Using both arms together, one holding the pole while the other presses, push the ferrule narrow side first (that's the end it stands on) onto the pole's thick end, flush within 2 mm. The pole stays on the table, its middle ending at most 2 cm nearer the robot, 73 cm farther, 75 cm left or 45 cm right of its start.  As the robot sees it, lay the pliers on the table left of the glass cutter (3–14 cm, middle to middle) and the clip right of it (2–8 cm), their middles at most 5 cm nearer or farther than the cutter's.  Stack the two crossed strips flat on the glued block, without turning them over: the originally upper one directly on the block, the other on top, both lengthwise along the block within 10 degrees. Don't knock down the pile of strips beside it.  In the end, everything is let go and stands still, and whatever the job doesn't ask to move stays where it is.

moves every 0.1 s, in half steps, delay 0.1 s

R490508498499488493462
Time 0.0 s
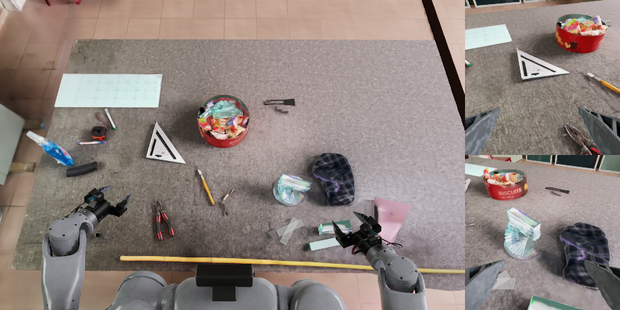C568 R594759298470557577593499537082e592692181 L395765323531561573593498463083e392718201

R481516495499474486462
R468528493495458475476
R460536492495446468494
R452538492496440467500
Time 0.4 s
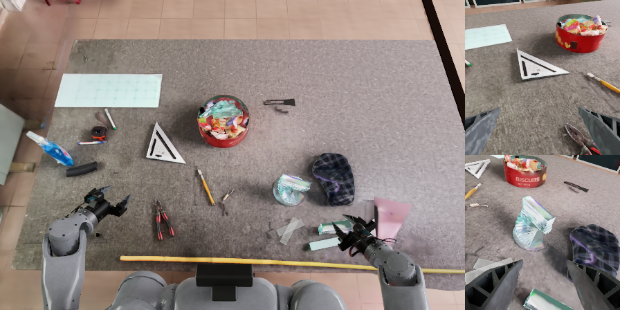C568 R589763297462563568581487558045e596691185 L395765323531561573593498463083e392718201

R451540491496438464500
R450540489495438465500
R446536490495438465500
R447536492495438465500
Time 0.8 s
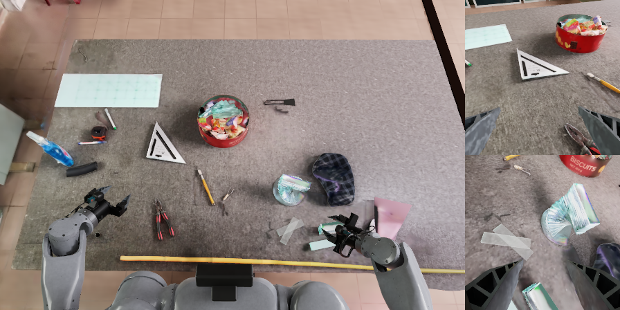C568 R581772294455576546542472586045e604688196 L395765323531561573593498463083e392718201

R446536490495436465500
R446538490495436465500
R446538490495436465500
R446538490495436465500
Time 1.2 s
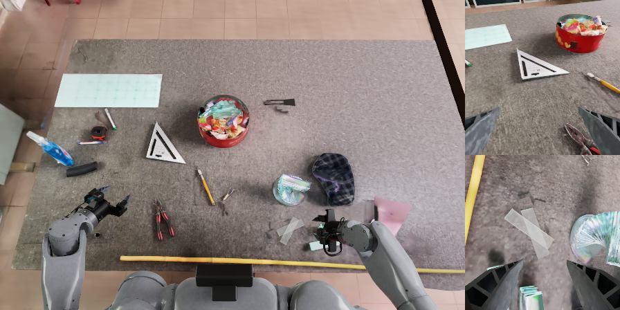C568 R570781292464591521486472595045e611686213 L395765323531561573593498463083e392718201

R443536490495436468500
R443538487493436467500
R445540486495436465500
R443536487495440468500
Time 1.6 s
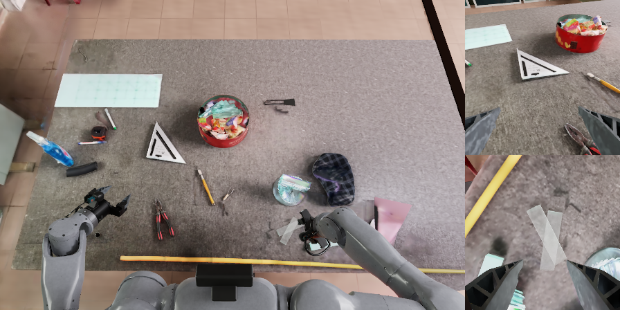C568 R563788290481598507445483582045e614687231 L395765323531561573593498463083e392718201

R447534486494444471500
R458526490496458480500
R470518491495470488500
R485510494496484493500
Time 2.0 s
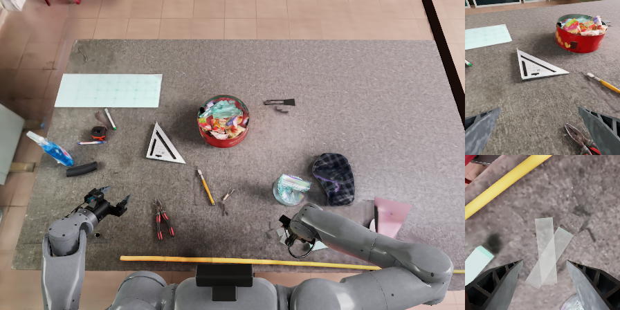C568 R555794289498600501419498559045e612690251 L395765323531561573593498463083e392718201

R495504497
hold
hold
hold
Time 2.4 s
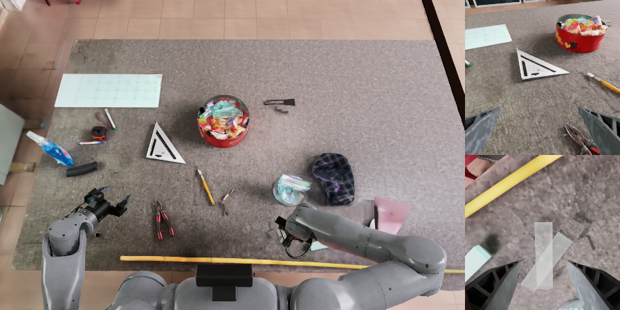C568 R553795288500600500417500555045e611691256 L395765323531561573593498463083e392718201

R504520502
R507540505500498500500
R509556508500496500500
R509564508497494500500
R507552502
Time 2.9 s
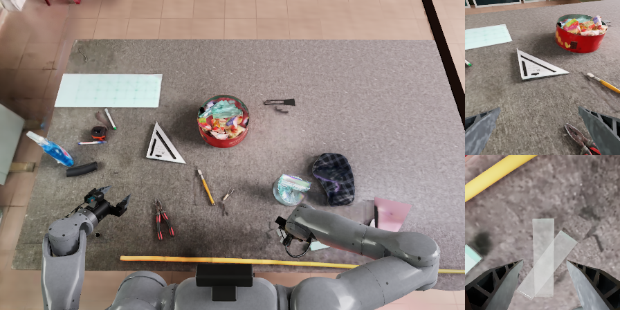C568 R555805290500600500416500553045e609693260 L395765323531561573593498463083e392718201

R502538499
R499526498
R500520497
R502510499
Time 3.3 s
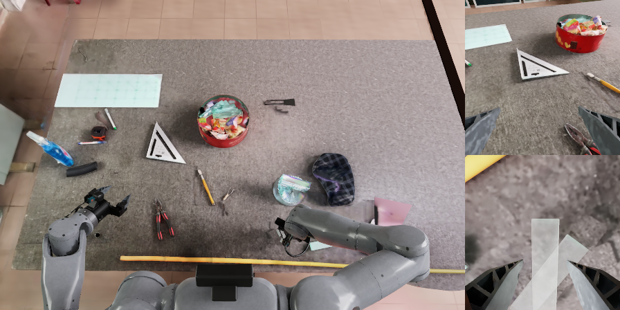C568 R555810290500600500415500553045e607695263 L395765323531561573593498463083e392718201

hold
hold
hold
R500502503
R500504503
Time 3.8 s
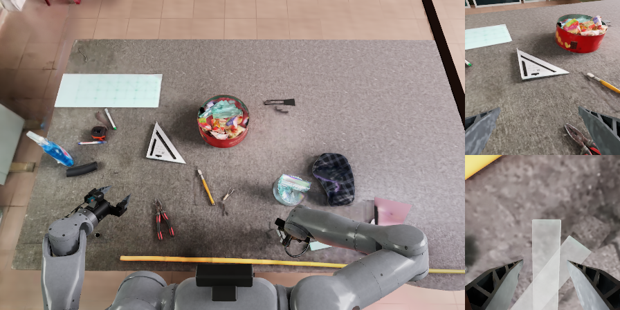C568 R555811290500600500415500553045e607696263 L395765323531561573593498463083e392718201

R500504500501500502460
R499502498501500502460
R500500497500500500470
R500500497499500498473
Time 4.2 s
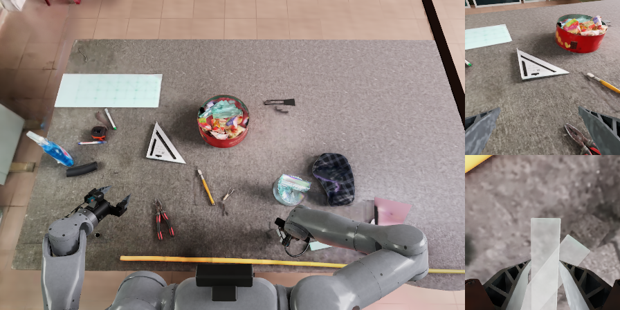C568 R555812291499600500415499553027e607696264 L395765323531561573593498463083e392718201

R500500497500500500473
R500500497500500500473
R500472497
R500444500
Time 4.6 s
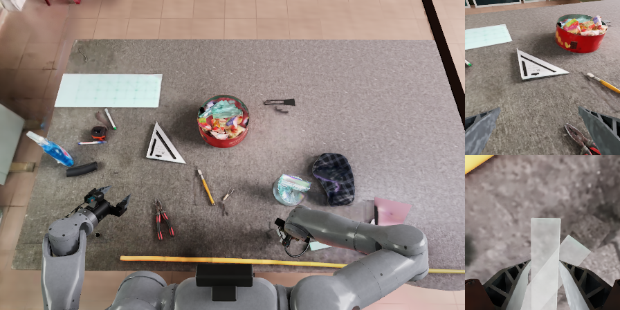C568 R555810289500600499415501552027e608695261 L395765323531561573593498463083e392718201

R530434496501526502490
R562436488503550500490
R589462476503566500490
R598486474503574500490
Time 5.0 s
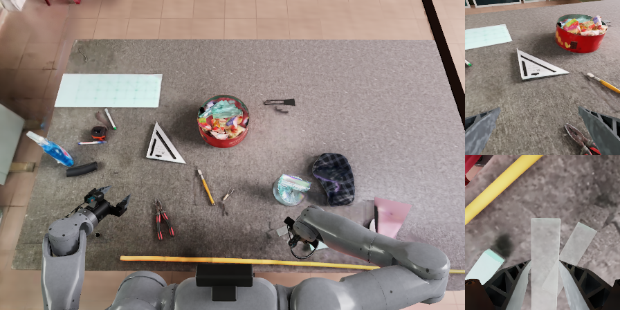C568 R565799286499600499434500575027e613690246 L395765323531561573593498463083e392718201

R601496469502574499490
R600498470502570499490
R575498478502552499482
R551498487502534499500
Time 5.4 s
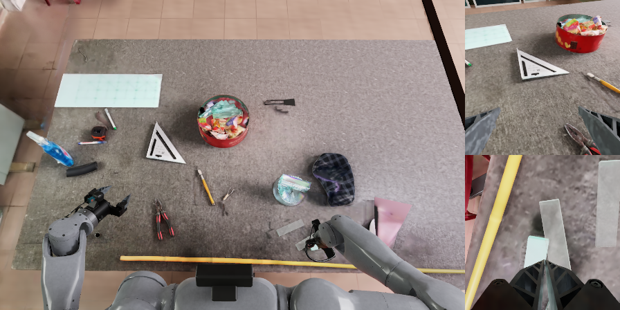C568 R583799279500600500475500597000e615687229 L395765323531561573593498463083e392718201

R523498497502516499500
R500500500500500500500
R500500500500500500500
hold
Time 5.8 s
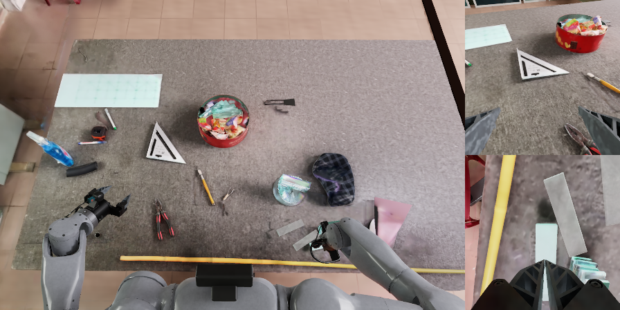C568 R585799279499600500480500598000e614687226 L395765323531561573593498463083e392718201

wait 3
R479510507500486500540
R456520513500470500540
R430532516500452500532
R414540519500442500513
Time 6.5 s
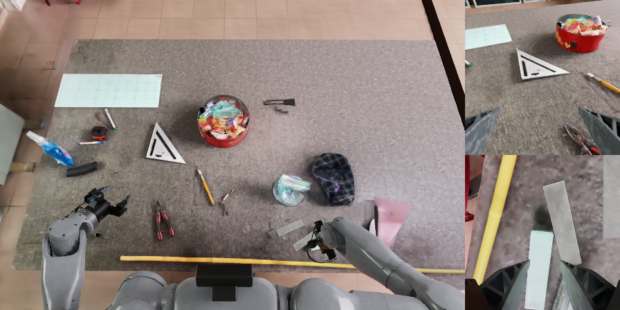C568 R579803281501600501463500593040e614688234 L395765323531561573593498463083e392718201

R435544509498462501500
R468546503498482501500
R493538498497494500500
R497528497
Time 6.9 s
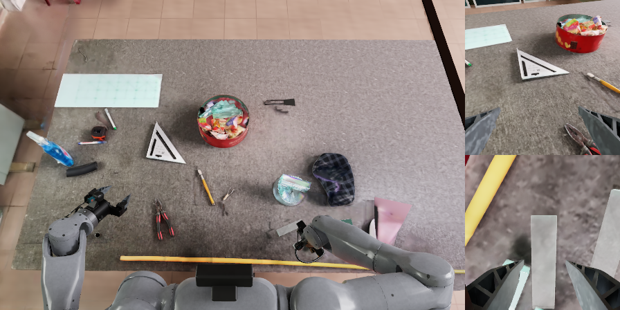C568 R571810283500600501448500585043e613691246 L395765323531561573593498463083e392718201

R499514498
R497504497
hold
hold
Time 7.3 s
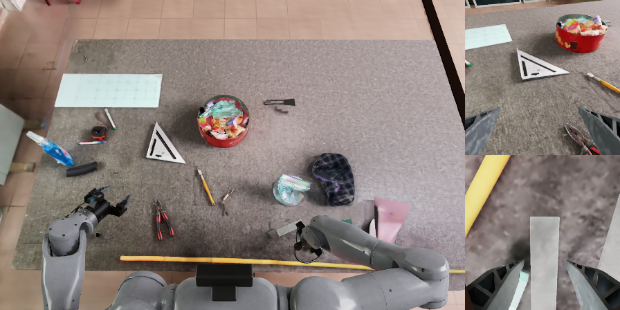C568 R571813283500600500447500585043e613692249 L395765323531561573593498463083e392718201

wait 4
R499500498500500500460
R500500500500500500460
R500500500500500500472
R500500500500500500473
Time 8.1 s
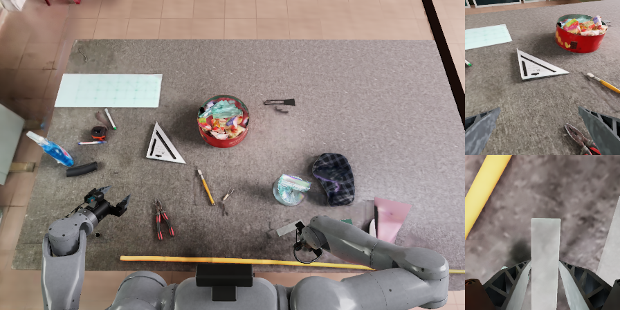C568 R571813282500600500447500585027e613692249 L395765323531561573593498463083e392718201

R500500500500500500473
R500500500500500500473
R493484495
R486466493
R488452495503510500490
R495446494503520500490
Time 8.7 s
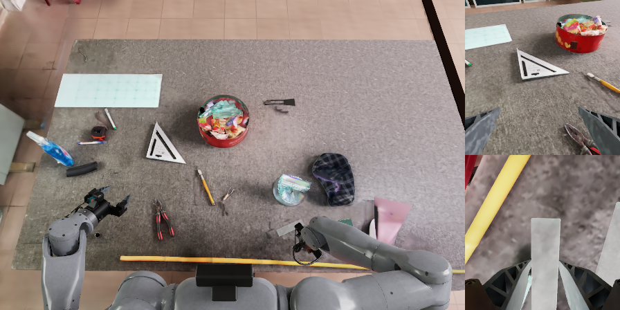C568 R569807280501600499449501586027e613691244 L395765323531561573593498463083e392718201

R514452491503530500490
R531460493504538502490
R556478498503532500490
R573492507502524499490
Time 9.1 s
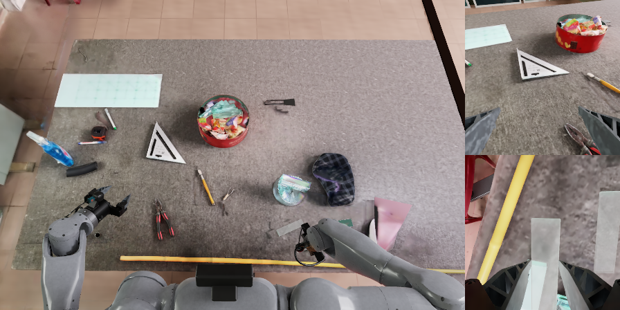C568 R572800278499600499466500594027e615688234 L395765323531561573593498463083e392718201

R580500512502520499490
R578502513503518497490
R554510510503514497490
R532518507502508499490
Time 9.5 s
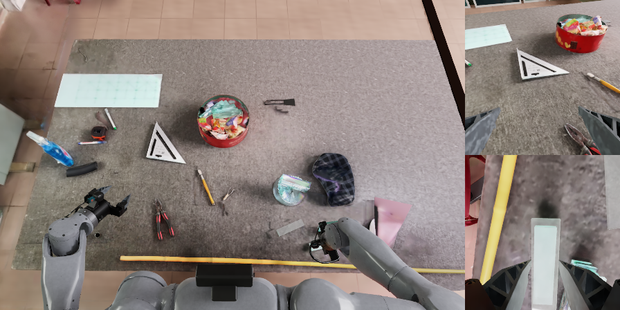C568 R587801279500600500480500598027e614687227 L395765323531561573593498463083e392718201

R514512501
R506504501
hold
hold
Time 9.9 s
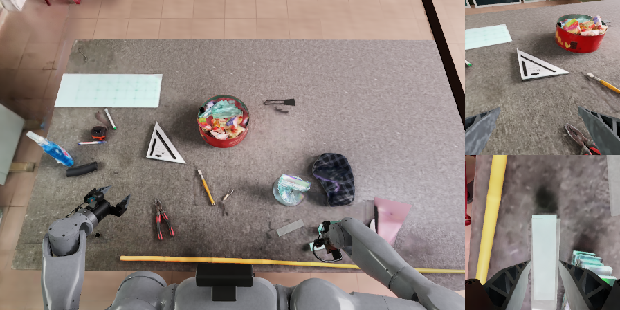C568 R589802280500600500481500598027e615687228 L395765323531561573593498463083e392718201

R502520499
R503538497500498500490
R503534495
R500524497
R500512500500500500514
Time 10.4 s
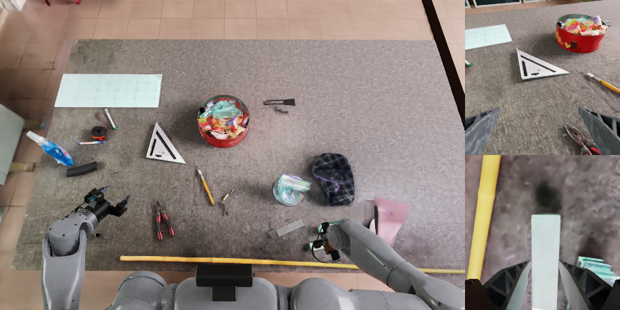C568 R589808279500600500480500598027e615688231 L395765323531561573593498463083e392718201

R503504500500500500510
R503500500500500500508
hold
hold
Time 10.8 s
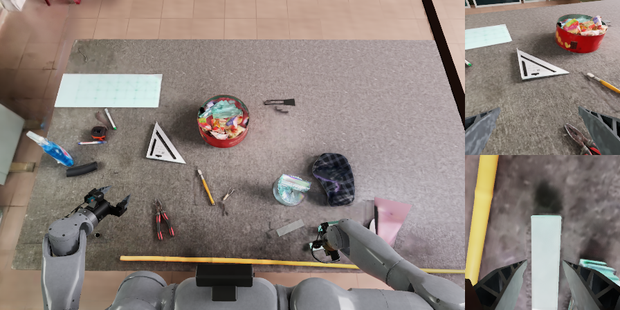C568 R589809279500600500480500598037e615688232 L395765323531561573593498463083e392718201

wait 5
R500476500
R498452501
R459454526503494500509
R423470542503488500509
R394496554501482502505
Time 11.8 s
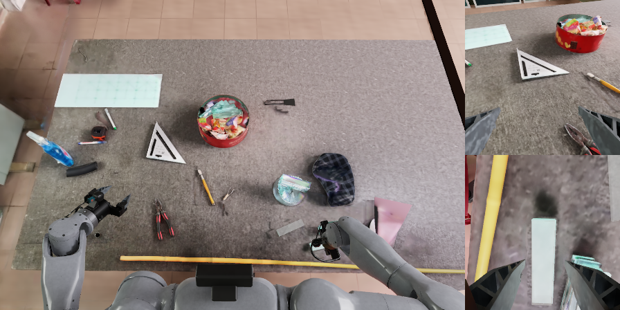C568 R585802281501600499478501598042e614688232 L395765323531561573593498463083e392718201

R384516557501480502500
R387522551501478502500
R396524544498480501500
R423518532500486500500
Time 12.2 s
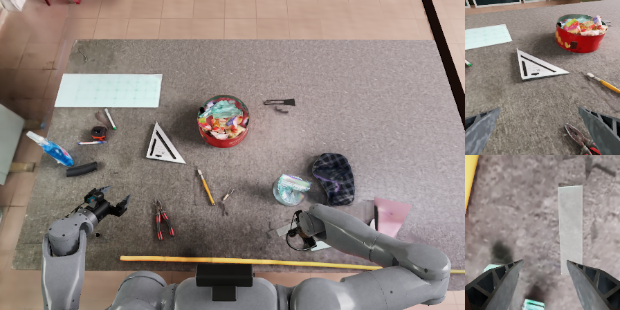C568 R564804291500600500468500595045e612691253 L395765323531561573593498463083e392718201

R447512523500490500500
R474506509
R490502503
hold
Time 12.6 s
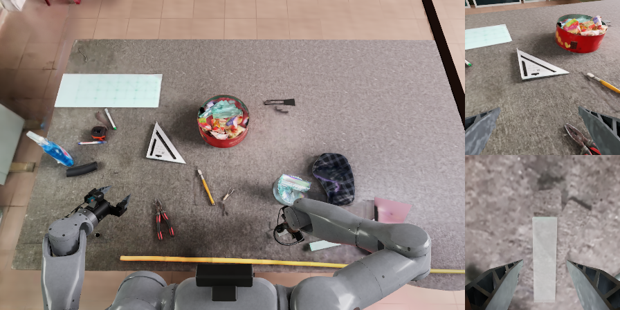C568 R555806295500600500462500593045e607694264 L395765323531561573593498463083e392718201

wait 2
R497518500
R500534500
R500534497
R499526496
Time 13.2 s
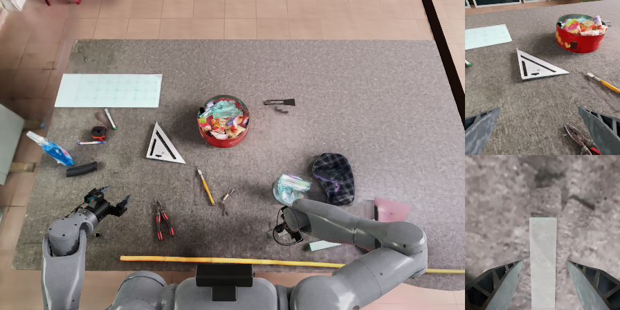C568 R555810296500600500463500593045e606695265 L395765323531561573593498463083e392718201

R499514496
R500506497
hold
hold
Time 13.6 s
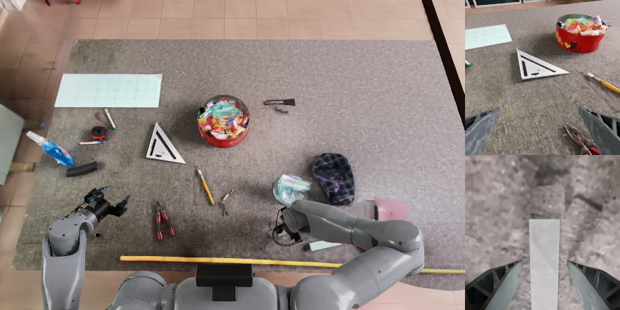C568 R555813296500600500462500593045e605696266 L395765323531561573593498463083e392718201

hold
R499500498500498500460
R499500498500498500460
R500500500500498500470
R500500500500500500472
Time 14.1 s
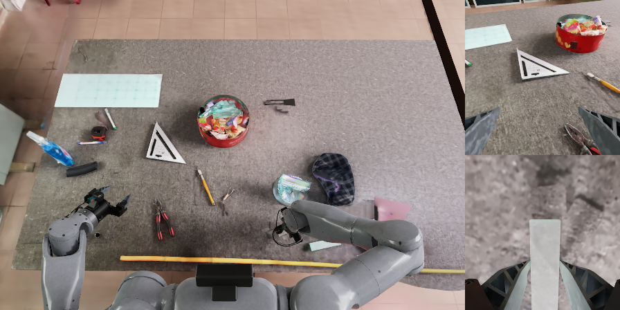C568 R555813295500600500462500592029e605696266 L395765323531561573593498463083e392718201

R500500500500500500472
R500500500500500500472
R500478500
R500458500
R514432499
R528416493503504500490
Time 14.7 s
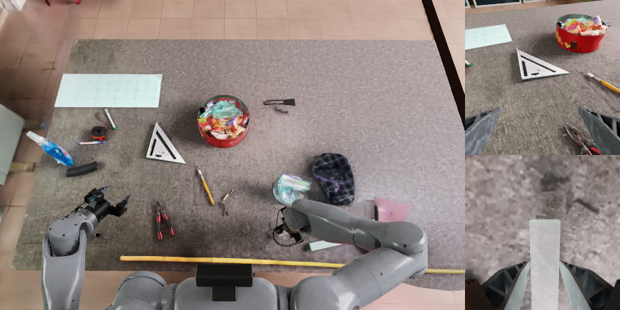C568 R556805294501600499461501592029e608693261 L395765323531561573593498463083e392718201

R562444478504512502490
R593478465504518502490
R610496448499522498490
R609496450500522500490
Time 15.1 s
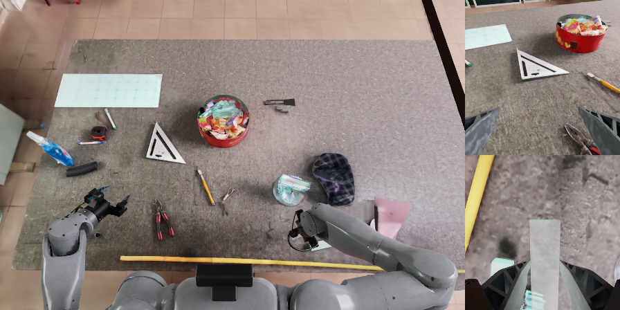C568 R569798289500600500467500594029e613689245 L395765323531561573593498463083e392718201

R597500454500520500490
R592504458500520500490
R557516474500512500490
R528526490500506497490
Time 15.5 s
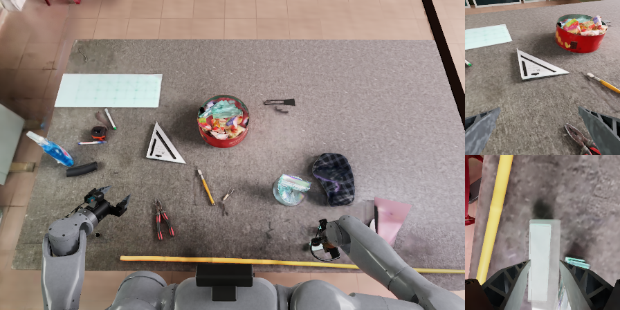C568 R586799280499600500478500598029e614687226 L395765323531561573593498463083e392718201

R506518495
R502506496
hold
hold
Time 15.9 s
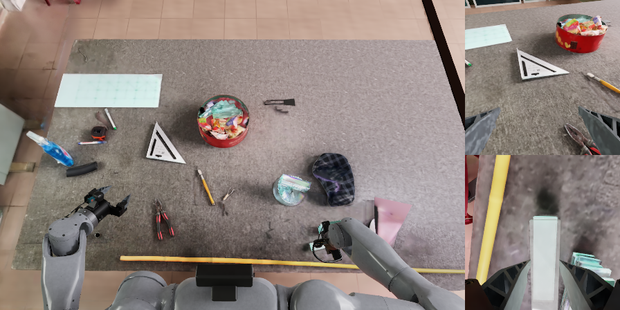C568 R588802279500600500479500598029e614687227 L395765323531561573593498463083e392718201

R503516500
R503534500
R503532497
R502522496
R500510497500502500514
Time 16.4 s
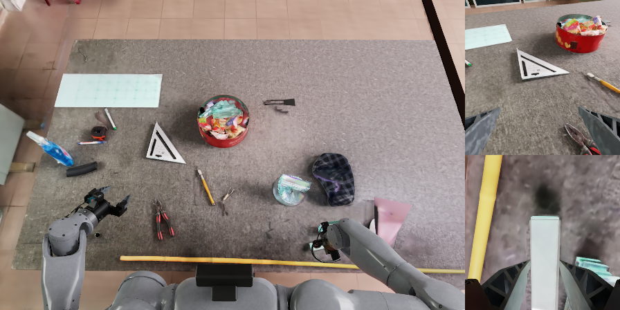C568 R588807280500600500479500598029e615688231 L395765323531561573593498463083e392718201

R500504497500502500510
R502500499500500500507
hold
hold
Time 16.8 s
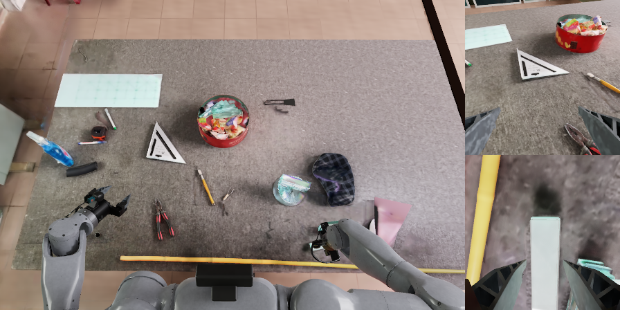C568 R588808279500600500480500598038e615688231 L395765323531561573593498463083e392718201

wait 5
R498474501
R497448503
R449448523499490506500
R405460539499480508500
R377476549499474511500
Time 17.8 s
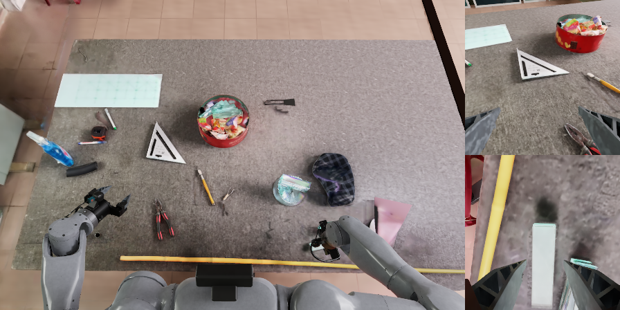C568 R583800281498600498476502597038e614688230 L395765323531561573593498463083e392718201

R369488548497470513500
R369494551496468511500
R370494553496468511500
R375500556498470510493
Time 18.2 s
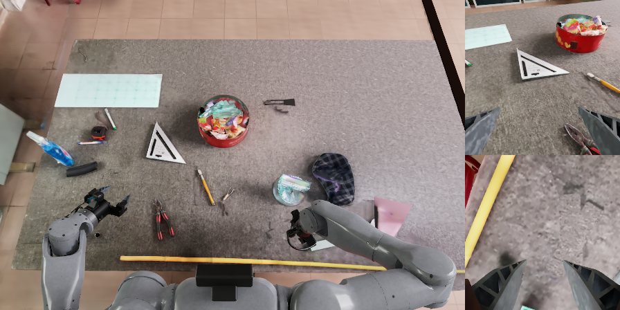C568 R557797290490599494458501591038e611689252 L395765323531561573593498463083e392718201

R375504556495470509493
R376510560495470509500
R377512565495468509500
R380516565492470509500
